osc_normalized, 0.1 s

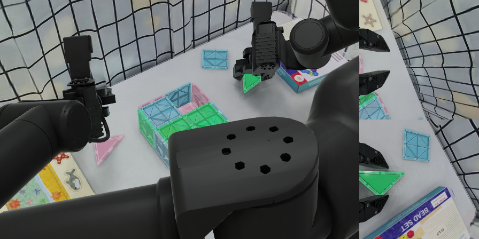R 487 -258 29, 41 -29 -86, -58 -82 0, 53. L 542 169 160, 69 -32 -64, -42 -91 0, 40. Camera -108 381 872, 53 -36 -77, -56 -83 0

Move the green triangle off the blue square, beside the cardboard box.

[0.001, 0.002, -0.019, 0.000, 0.000, 0.000, 0.21, 0.000, 0.000, 0.000, 0.000, 0.000, 0.000, 0.26]
